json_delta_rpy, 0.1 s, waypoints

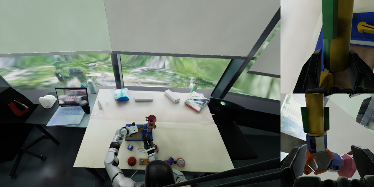R 358 45 140, 89 36 27, -41 44 80, 59. L 423 117 95, 52 -62 -58, -85 -30 -44, 29. Camera -73 66 1016, 70 4 -71, 6 -100 0

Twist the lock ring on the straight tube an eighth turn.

{"right": {"position": {"x": 0.0, "y": -0.1, "z": 0.2}, "rotation": {"roll": -0.2, "pitch": -0.1, "yaw": -0.2}, "grip": 0.74}, "left": {"position": {"x": 1.2, "y": -7.0, "z": 4.5}, "rotation": {"roll": -0.5, "pitch": -0.5, "yaw": -0.5}, "grip": 0.00}}
